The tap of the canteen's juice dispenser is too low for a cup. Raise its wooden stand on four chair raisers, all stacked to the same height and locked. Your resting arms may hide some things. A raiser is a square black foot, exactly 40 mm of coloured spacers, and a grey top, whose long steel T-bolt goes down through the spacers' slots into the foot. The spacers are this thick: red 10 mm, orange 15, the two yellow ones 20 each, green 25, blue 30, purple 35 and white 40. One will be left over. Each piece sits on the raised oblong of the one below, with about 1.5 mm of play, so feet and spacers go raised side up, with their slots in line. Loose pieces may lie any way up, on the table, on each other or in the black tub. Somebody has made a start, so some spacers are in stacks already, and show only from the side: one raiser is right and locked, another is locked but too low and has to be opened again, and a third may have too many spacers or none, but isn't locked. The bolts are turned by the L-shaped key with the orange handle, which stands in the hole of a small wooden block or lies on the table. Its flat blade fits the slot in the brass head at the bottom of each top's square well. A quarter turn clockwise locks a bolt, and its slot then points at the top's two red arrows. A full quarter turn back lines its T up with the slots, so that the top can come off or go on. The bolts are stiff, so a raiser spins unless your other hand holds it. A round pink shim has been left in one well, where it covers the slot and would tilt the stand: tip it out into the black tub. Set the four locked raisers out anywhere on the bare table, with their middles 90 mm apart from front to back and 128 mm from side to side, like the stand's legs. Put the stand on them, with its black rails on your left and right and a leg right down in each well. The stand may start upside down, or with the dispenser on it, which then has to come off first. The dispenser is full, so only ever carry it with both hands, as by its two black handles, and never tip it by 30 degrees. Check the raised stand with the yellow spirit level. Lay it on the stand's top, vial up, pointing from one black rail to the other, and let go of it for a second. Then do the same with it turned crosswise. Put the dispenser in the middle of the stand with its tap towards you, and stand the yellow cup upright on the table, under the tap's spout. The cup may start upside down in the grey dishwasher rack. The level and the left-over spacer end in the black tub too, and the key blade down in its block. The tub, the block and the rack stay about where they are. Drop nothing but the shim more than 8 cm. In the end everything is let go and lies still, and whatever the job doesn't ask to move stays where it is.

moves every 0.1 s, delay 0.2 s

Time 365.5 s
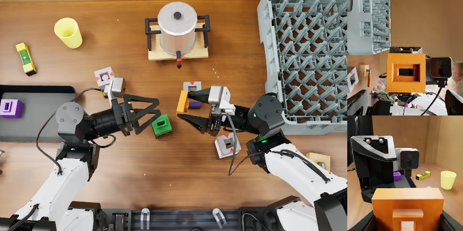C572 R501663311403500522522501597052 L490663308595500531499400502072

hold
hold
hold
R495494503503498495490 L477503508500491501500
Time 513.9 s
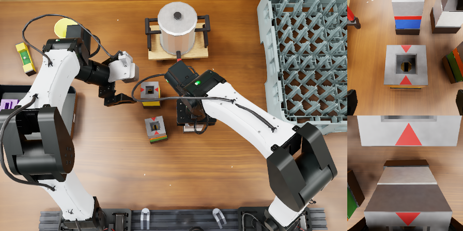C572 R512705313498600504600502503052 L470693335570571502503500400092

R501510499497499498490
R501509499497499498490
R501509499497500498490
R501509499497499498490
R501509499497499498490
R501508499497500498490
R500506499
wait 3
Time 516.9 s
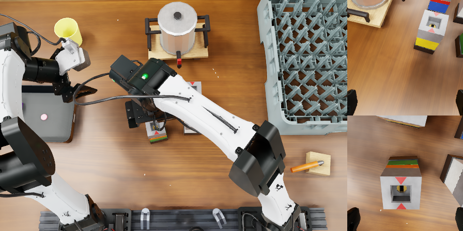C572 R486690309499600501597500523091 L441680337566571523533499406092

R498500497
R498500497
R499501497
R499501496
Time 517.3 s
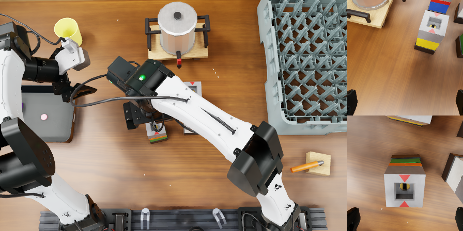C572 R485689308499600502597501523091 L441680337566571523533500406092

R499502497
R499501497
R500501498
hold
hold
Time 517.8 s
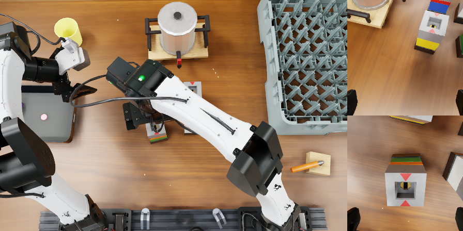C572 R485689308499600501597501522091 L441680337566571523533500406092

hold
R505516495498500498500
R509532489497500496500
R509543488497501496500
R505539491
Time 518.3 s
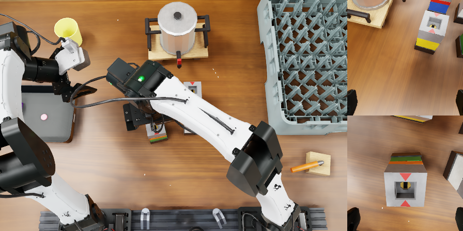C572 R486694307501600499597499522091 L441680337566571523533500406092

R500525498501501501500
R498517502501500502500
R497510503502500502500
R498508503501500502500
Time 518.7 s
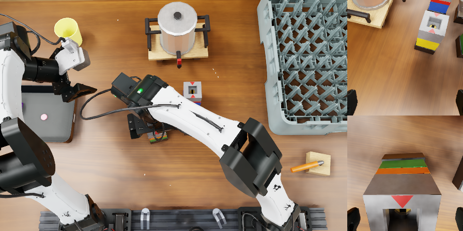C572 R486705306501600499598499522091 L441680337566571523533500406092

R501507500
R503506499
R504506499
R504505499
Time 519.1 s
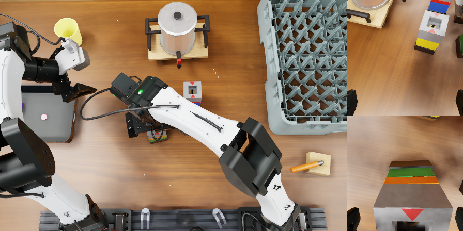C572 R484705307499600500598501522091 L441680337566571523533500406092

R504505499
R504505499
R503504500
R502501500
hold
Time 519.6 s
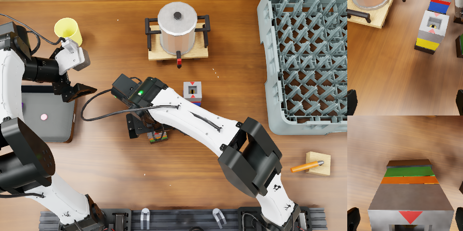C572 R485707306499600500598501522091 L441680337566571523533500406092

hold
hold
hold
R500499502
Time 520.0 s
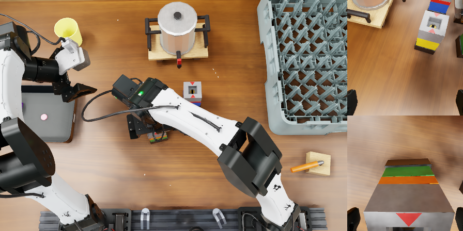C572 R485707306500600500598500522091 L441680337566571523533500406092

R500499501
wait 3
R500499501501500500460
R500499500501500500460
R501499500500500500471
R501499500500500500490
R500498500500500500490
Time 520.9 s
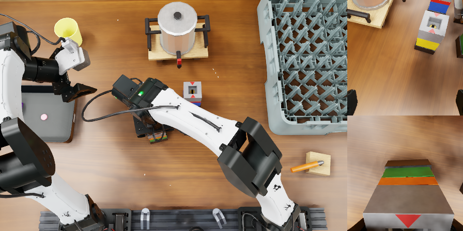C572 R485707306500600500598500522052 L441680337566571523533500406092

R500498500500500500490
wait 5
R499498501
R499499501
R499498501
R499498501
R499498501
R498499501
R498498501
R499499501
R496486503502500502490
R493474505503500503490
R493468508502501503490
R493468510502502503490
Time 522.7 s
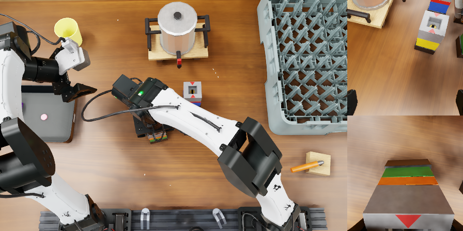C572 R485704306500600500598500522052 L441680337566571523533500406092

R491487515501509501490
R489506520499515500490
R493516517498517498490
R500518510496516497490
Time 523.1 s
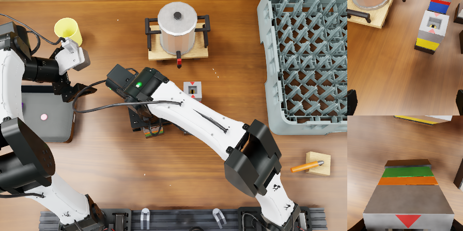C572 R481698311497600501599503515052 L441680337566571523533500406092

R501509504498511498490
R498502504500507500490
R498501503500504500490
R498502503
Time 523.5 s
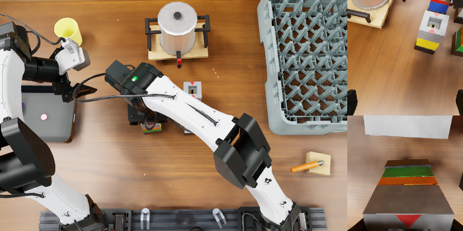C572 R481701312499600499600501506052 L441680337566571523533500406092

R499503502
R499504502
R501504501
R500502501
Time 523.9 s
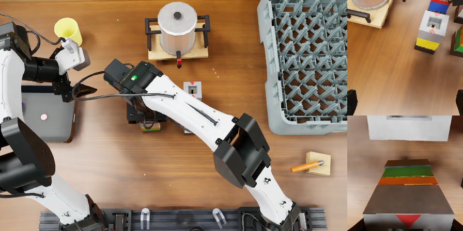C572 R481700312499600499600501504052 L441680337566571523533500406092

hold
hold
hold
hold
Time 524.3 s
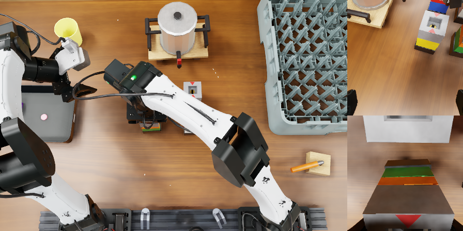C572 R481701312499600499600501504052 L441680337566571523533500406092

hold
R501505496
R501510493501499501490
R500511493501500501490
R499506494501500502490
R498496497502500503490
R499494496
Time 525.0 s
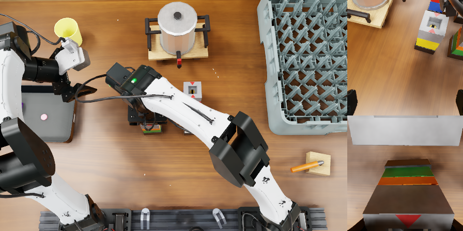C572 R480706312499600499600501503052 L441680337566571523533500406092

R501494494
R501493494
R501493494
R500491495
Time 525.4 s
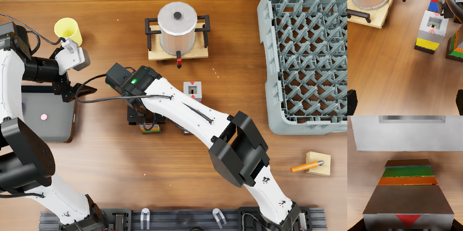C572 R481707312499600499600501503052 L441680337566571523533500406092

R498489497
R497491498
R498496498
R499501498
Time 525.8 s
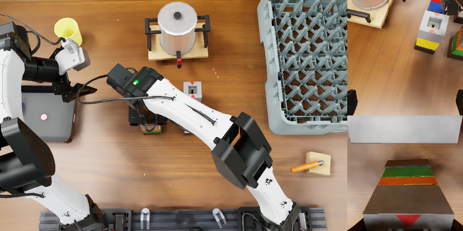C572 R481704312497600501600503503052 L441680337566571523533500406092

R500503498
R500503499
R500502500
hold
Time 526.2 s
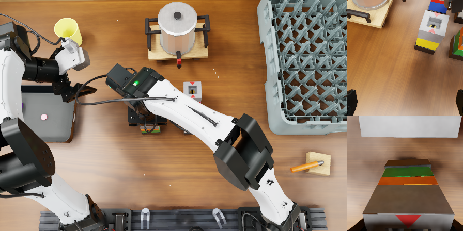C572 R480704311497600501600503503052 L441680337566571523533500406092

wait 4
R500504500
R500506500499500499490
R501508499498500498490
R502510499498500497490
R502512499498500497490
R502513499498500497490
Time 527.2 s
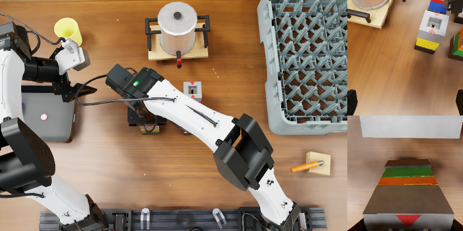C572 R480704311497600501600503503052 L441680337566571523533500406092

R502513498498500497490
R502513499498500497490
R502513498497500497490
R502513498498500497490
R502513499498500497490
R502512499498500497490
R502509499498500497490
R501504500
hold
R499498501
